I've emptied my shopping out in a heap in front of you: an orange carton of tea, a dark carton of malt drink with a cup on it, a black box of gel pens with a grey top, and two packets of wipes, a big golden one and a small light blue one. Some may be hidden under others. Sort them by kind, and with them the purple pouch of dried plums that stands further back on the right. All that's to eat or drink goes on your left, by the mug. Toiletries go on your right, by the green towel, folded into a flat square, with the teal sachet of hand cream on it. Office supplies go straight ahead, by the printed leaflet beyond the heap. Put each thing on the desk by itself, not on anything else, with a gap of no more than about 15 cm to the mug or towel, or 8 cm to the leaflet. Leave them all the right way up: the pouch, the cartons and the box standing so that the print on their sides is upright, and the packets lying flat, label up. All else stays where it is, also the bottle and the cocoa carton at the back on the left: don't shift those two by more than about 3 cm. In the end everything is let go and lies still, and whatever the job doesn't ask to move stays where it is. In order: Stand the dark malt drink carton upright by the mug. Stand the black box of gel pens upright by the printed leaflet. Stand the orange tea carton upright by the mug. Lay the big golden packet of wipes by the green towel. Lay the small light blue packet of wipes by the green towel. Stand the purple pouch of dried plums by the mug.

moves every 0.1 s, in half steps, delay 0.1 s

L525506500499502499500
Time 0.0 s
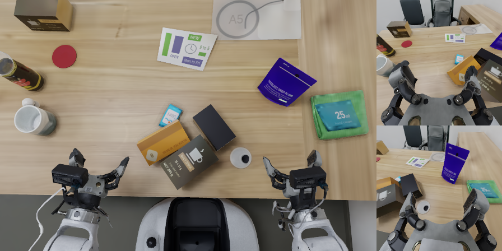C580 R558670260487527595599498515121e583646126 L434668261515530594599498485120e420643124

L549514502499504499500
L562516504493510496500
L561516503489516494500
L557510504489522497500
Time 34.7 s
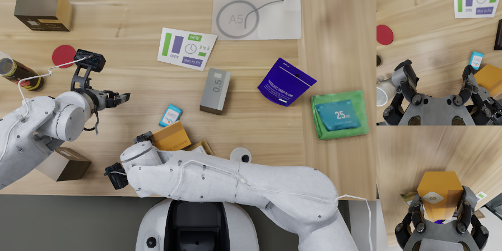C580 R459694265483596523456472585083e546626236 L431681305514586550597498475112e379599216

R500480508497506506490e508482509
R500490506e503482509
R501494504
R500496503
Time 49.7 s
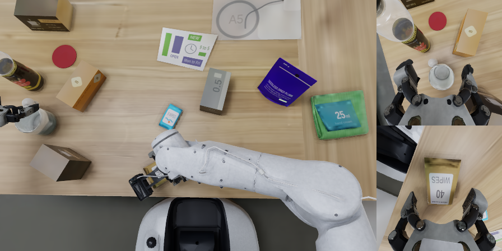C580 R470709250478597486442499582117e555623238 L363681299515577562596503473107e366597191

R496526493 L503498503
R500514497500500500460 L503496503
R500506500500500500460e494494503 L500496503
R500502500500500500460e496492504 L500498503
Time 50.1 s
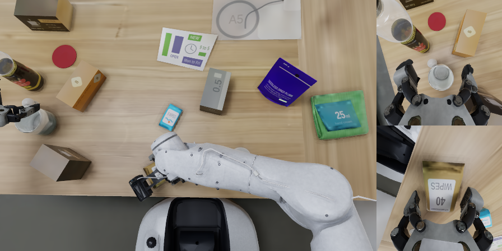C580 R469713249478597486442499582095e553625237 L363681299515577562596503473107e366597191

R501500501501500499462
R501500501501500499472
R501502501500500500475
R501502501500500500476
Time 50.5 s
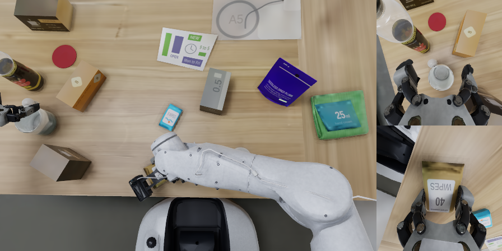C580 R469713249478597486442499582072e553624237 L363681299515577562596503473107e366597191

R501500501500500500476
R501486501
R501470501
R500460503500506503490
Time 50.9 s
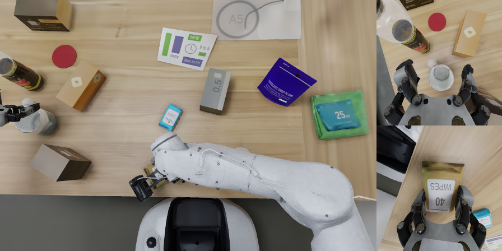C580 R470711249479597486442499582072e553624237 L363681299515577562596503473107e366597191

R501464504500508503490
R504472504500506503490
R504476504500506503490
R503482503
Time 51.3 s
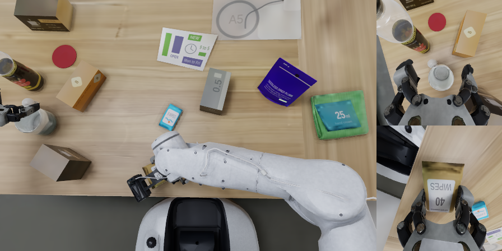C580 R470705249477596487446499584072e556621239 L363681299515577562596503473107e366597191

R504486504501504501490e508482506
R504486504500506503490e513484504
R510486504500506503490
R510488504500508503490
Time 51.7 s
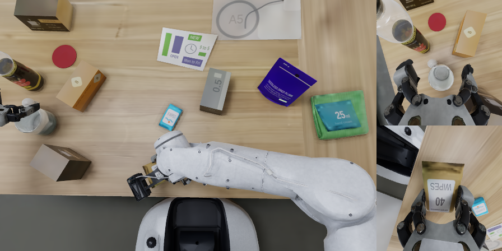C580 R471703250475596488449498586072e559619239 L363681299515577562596503473107e366597191

R506490503500506503490
R503494503
R500496503
R499496501
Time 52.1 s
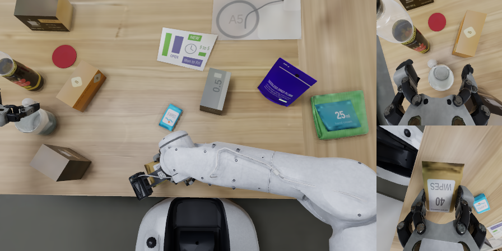C580 R472701250474596488452497588072e561618239 L363681299515577562596503473107e366597191

R499496501
R499496501
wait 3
R517488506500506500490
R534476512499512501490
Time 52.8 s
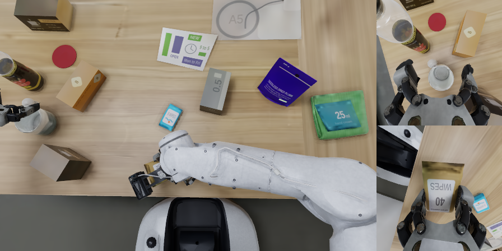C580 R473701250473596488453497588072e563618239 L363681299515577562596503473107e366597191

R548478521499520504490
R550484524499524504490
R558492522499524504490
R562494524499524504490
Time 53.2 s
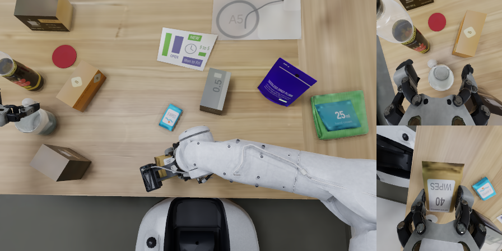C580 R483697255468595492468497595072e575616238 L363681299515577562596503473107e366597191

R565498524497524503490
R565500524497522503490e560510473
R565500524497522503490e559510471
R566504522497522503490
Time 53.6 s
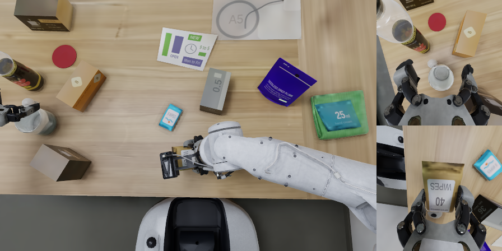C580 R495696260466594495482498598072e586616234 L363681299515577562596503473107e366597191

R566504522499520501490
R566506522497520500490
R566506522497520500490
R565506524497520500490
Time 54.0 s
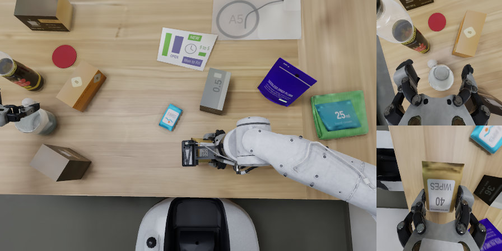C580 R509697265464593499497500600072e596616228 L363681299515577562596503473107e366597191

R565508524499522499490
R566508525499522499490e532508469
R566510522497520497490e530510471
R566512522497520497490
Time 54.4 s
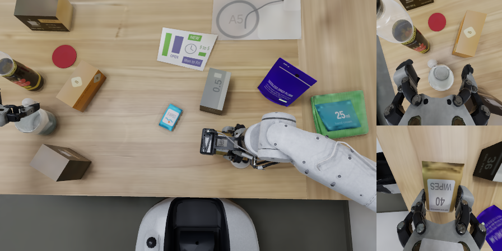C580 R524698270465594504513501599072e603615222 L363681299515577562596503473107e366597191

R566514522497520497490
R567514524499522496490
R567518524499522496490
R565520524499522496490
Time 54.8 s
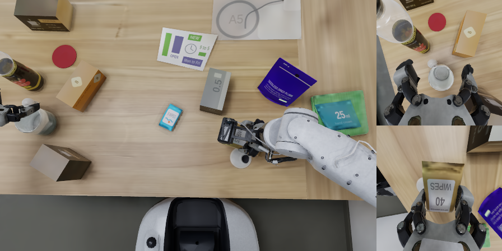C580 R535700275468594507526502597072e607616218 L363681299515577562596503473107e366597191

R565522524499522493490
R559522521499520493490
R538516511499512496490e504512490
R531518509499510496490e502514490
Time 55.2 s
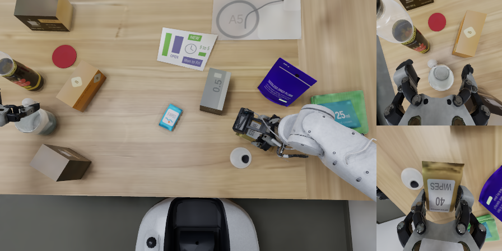C580 R548704280473596511540501592072e609616216 L363681299515577562596503473107e366597191

R528522509499512496490
R531522509500512494490
R523516506501508496490
R514516503
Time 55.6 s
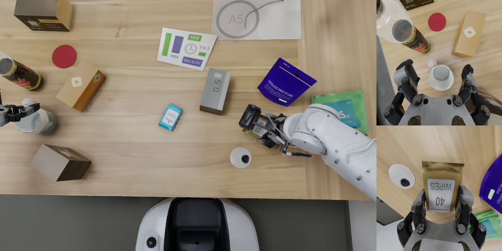C580 R553707282477596513547499588072e609618215 L363681299515577562596503473107e366597191

R511518500
R507520499499502499490
R504518499
R503518500
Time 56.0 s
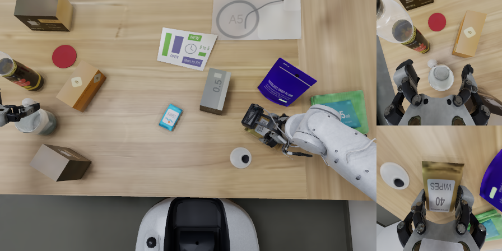C580 R554710282477596514548499588072e609618215 L363681299515577562596503473107e366597191

R504518499499500499490
R500512497499500499540
R500506497499500499540
R499504499499500499535
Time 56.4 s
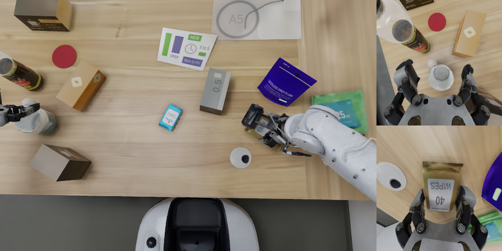C580 R555712282478597513549499587089e609619215 L363681299515577562596503473107e366597191

R500504497499500499516
R499502499500500500505
hold
hold
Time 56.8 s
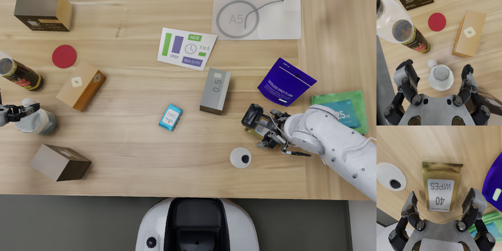C580 R555712282478597513549499587115e608619215 L363681299515577562596503473107e366597191

R500504497
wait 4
R501472499
R504446496
R489434508
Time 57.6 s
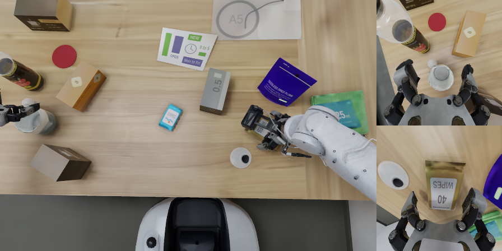C580 R555710281478597512548500588115e609618215 L363681299515577562596503473107e366597191

R470438512504498501500
R447450515506496503500
R437460516504496504500
R432470513503496503500
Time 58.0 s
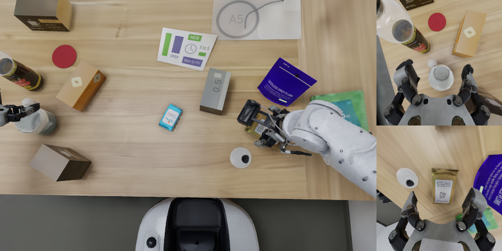C580 R548699283477596514548498588115e609616216 L363681299515577562596503473107e366597191

R432474513
R428478511501496501500e467518526
R428478511e464520526
R429484510
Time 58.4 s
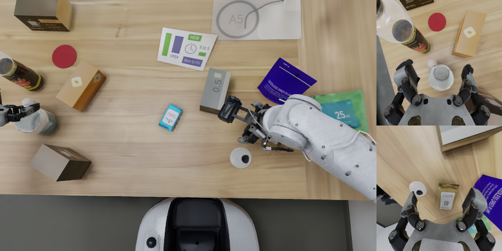C580 R533694285476596515546497589115e602617222 L363681299515577562596503473107e366597191

R428486509
R428486509
R429486510
R431488509501498501500
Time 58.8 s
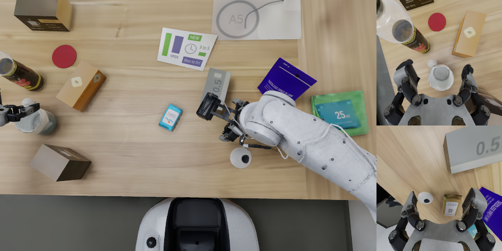C580 R520692286476596515546498589115e594619228 L363681299515577562596503473107e366597191

R431488509
R431490509500498500505
R428492509499498499505
R428494509e435512521
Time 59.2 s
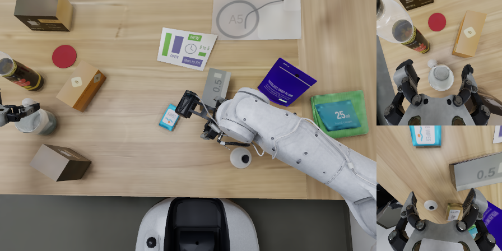C580 R506690288476596515545497589118e584620233 L363681299515577562596503473107e366597191

R428496509e435512519
R428504506497500500500
R431506506
R459504503
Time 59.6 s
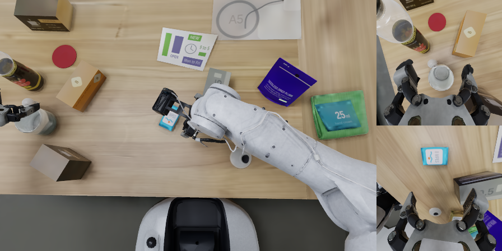C580 R492690290476596514544498590119e571622237 L363681299515577562596503473107e366597191

R466512502497502497500
R466518505
R459518501
R477512502
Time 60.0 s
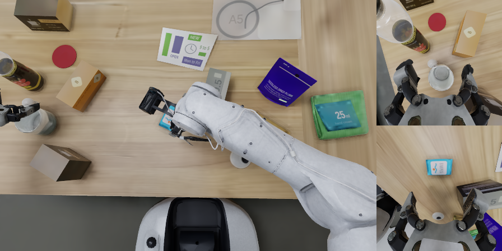C580 R483693290477597513545499589119e561623238 L363681299515577562596503473107e366597191

R490516501
R494520503
R494520500
R494516500
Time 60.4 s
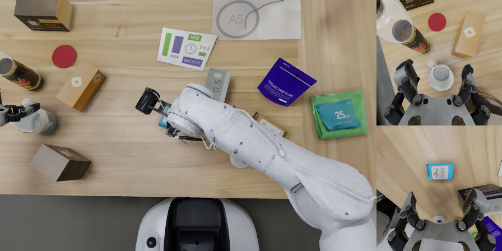C580 R481696291477597513545499589119e558624237 L363681299515577562596503473107e366597191

R493516501
R494516500
R494514500
R496512501
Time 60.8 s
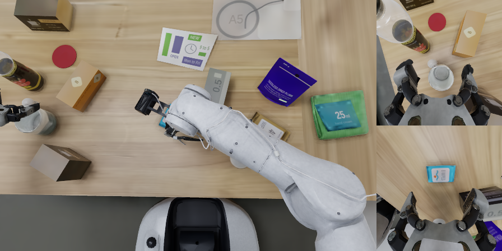C580 R480699291477597513545499589119e556625237 L363681299515577562596503473107e366597191

R497508500
hold
hold
hold
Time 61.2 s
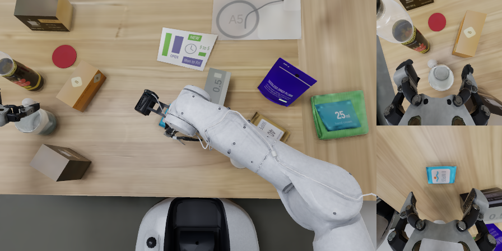C580 R479700291477597513545499589119e554625237 L363681299515577562596503473107e366597191

hold
R496514504499498499500
R490528507
R489538505500498500500
R489542505
R493540504
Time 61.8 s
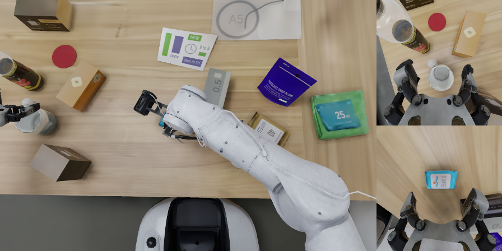C580 R477706293477597512543499590119e550626236 L363681299515577562596503473107e366597191

R494534503
R496526501
R496522501
R497512500500498500460
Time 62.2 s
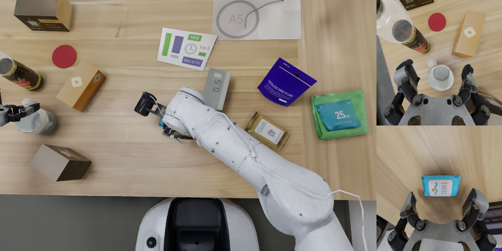C580 R476712293477597512543499590119e545628234 L363681299515577562596503473107e366597191

R500504500500500500460
R501500501500500500460
R501500501500500500469
R500500500500500500479
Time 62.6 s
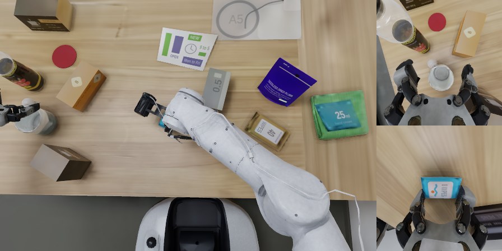C580 R476713293477597512543499590078e543629234 L363681299515577562596503473107e366597191

R500500500500500500480
R500500500500500500480
R500500500500500500480
R500486500
R500474500
R503458503
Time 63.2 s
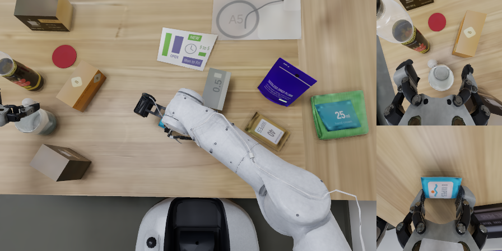C580 R476712293477597512543499591077e544628234 L363681299515577562596503473107e366597191

R504452504501502501490
R506452500503504503490
R507456496504506504490
R506474497
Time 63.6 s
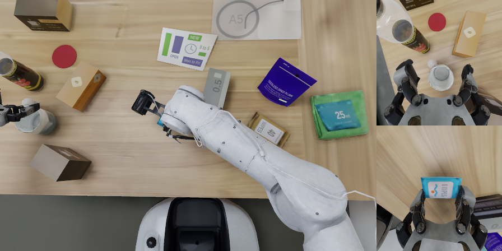C580 R476703292477596514545498589077e550626236 L363681299515577562596503473107e366597191

R503490500e511508497
Re501510496
hold
hold
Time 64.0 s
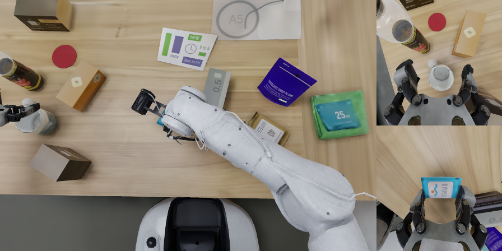C580 R477701292476596515545497589077e553627236 L363681299515577562596503473107e366597191

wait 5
R514482489500502503490
R527464479503506506490
R544466474504510507490
R552476467503512509490
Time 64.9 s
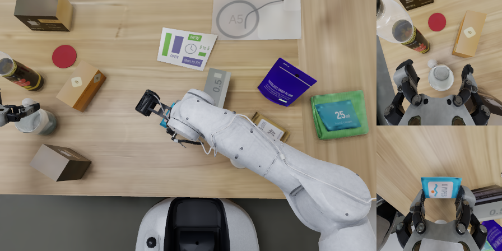C580 R481697290474595517549498587077e561627236 L363681299515577562596503473107e366597191

R560486464501512507490
R563490464500510506490
R561494466500510506490
R563496467500510506490
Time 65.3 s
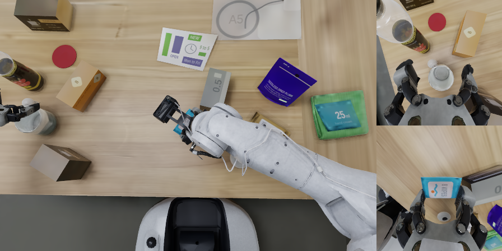C580 R493693283471594520556499583077e579628231 L363681299515577562596503473107e366597191

R563498467500510503490
R564498469499510501490
R561498469499508501490e559508457
R564500472499510501490e557508453
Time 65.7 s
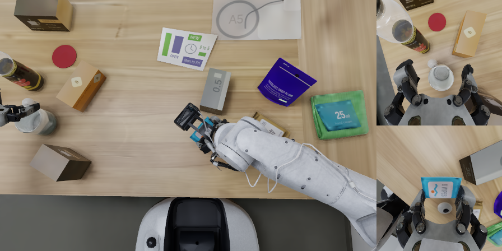C580 R507693277471593522561500579077e592628224 L363681299515577562596503473107e366597191

R564504469499510501490
R566504470499508501490
R566502470499508501490
R567504472500508500490
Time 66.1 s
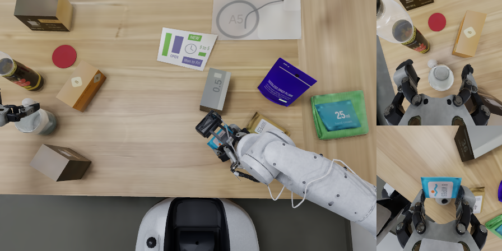C580 R522693270472593523567501575077e605627214 L363681299515577562596503473107e366597191

R566504473499508499490
R567506472497510500490
R566506473497510500490
R567508472497508497490
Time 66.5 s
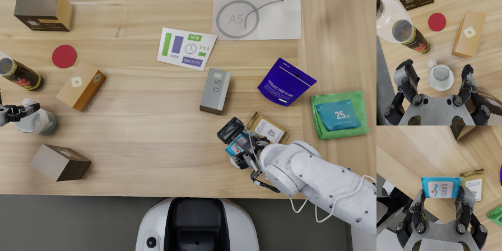C580 R535694265474594524571502570077e614623204 L363681299515577562596503473107e366597191

R566506473499508499490
R566508473499508499490e531482445
R566512473497510497490e528482448
R566512473496510499490
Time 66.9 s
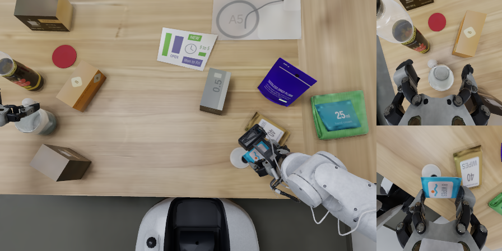C580 R547695260476594524575501567077e620619196 L363681299515577562596503473107e366597191

R566514473496510499490
R568516476497512497490
R566520473496512496490
R566522473494512494490
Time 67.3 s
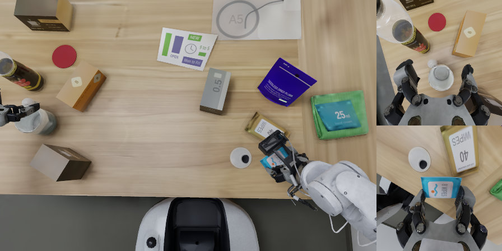C580 R561698255480595524579501561077e624614187 L363681299515577562596503473107e366597191

R563526473494512494490
R561530477497512494490
R540522484497508497490
R530524488497504497490
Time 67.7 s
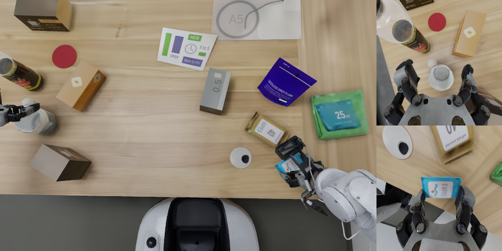C580 R572702251485596523584500554077e626610182 L363681299515577562596503473107e366597191

R524528491497504497490
R527530488497506497490
R521524491
R516522493
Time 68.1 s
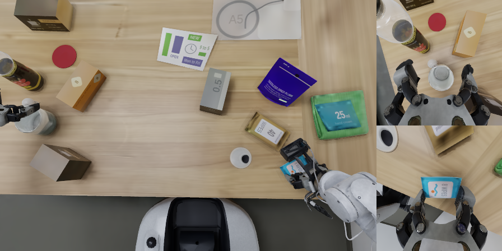C580 R577707249487596523586499552077e626610181 L363681299515577562596503473107e366597191

R507520496
R500518497
R497518497
R500518497
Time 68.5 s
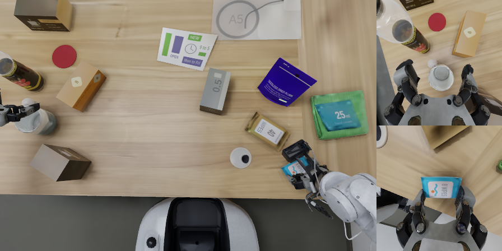C580 R579710249488597523586499551077e626610181 L363681299515577562596503473107e366597191

R500518497
R499514499
R497508497500500500540
R496504499500500500540
